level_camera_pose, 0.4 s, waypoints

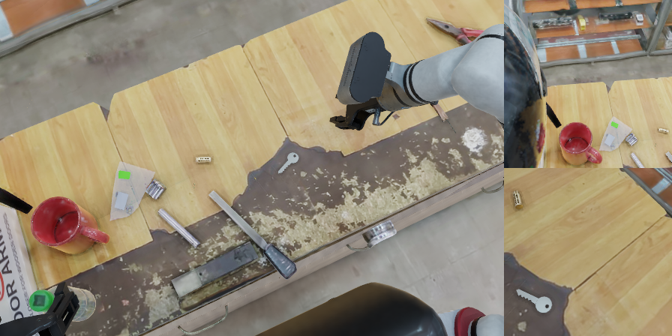R 155 803 358, -37 90 22, 26 -13 96, 37. L -216 498 13, -17 82 54, 95 -1 31, 63. Camera 911, 0 95 30, 100 0 0
R539701340463590522526487596037 L446624253483582554595499531063

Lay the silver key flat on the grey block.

R528708330489599504487494599036
